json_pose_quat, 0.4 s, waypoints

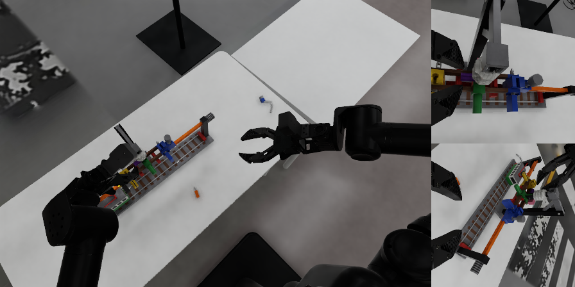R 414 -277 268, 65 50 -57, 61 -80 -1, 45. L 621 20 243, 28 -47 -84, -95 2 -32, 23. Camera 242 6 1053, 28 -27 -92, -69 -72 0
{"right": {"position": [0.414, -0.277, 0.268], "rotation": [0.153, -0.839, -0.280, -0.440], "gripper": 0.045}, "left": {"position": [0.621, 0.020, 0.243], "rotation": [0.058, 0.643, -0.711, 0.279], "gripper": 0.023}}

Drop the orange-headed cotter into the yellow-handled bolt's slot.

{"right": {"rotation": [0.154, -0.839, -0.280, -0.440], "gripper": 0.046}, "left": {"position": [0.531, 0.076, 0.258], "rotation": [0.110, 0.565, -0.695, 0.430], "gripper": 0.029}}
